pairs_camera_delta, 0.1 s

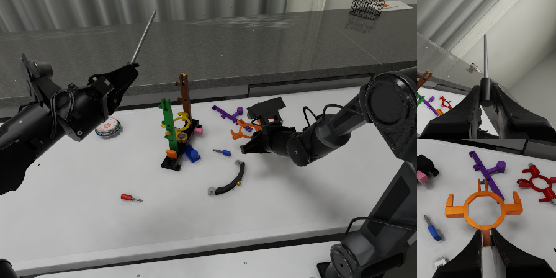R 127 1 748, -26 -1 97, 92 -32 24, 7. L -132 -101 451, 55 -67 50, 51 -21 -84, 15. Camera 582, -4 -72 -70

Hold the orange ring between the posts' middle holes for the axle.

R: position x=+3 y=-17 z=-6 rotation rx=-0.3 ry=+2.6 rz=-4.2 grip=-7 | L: position x=+0 y=+0 z=+0 grip=-15
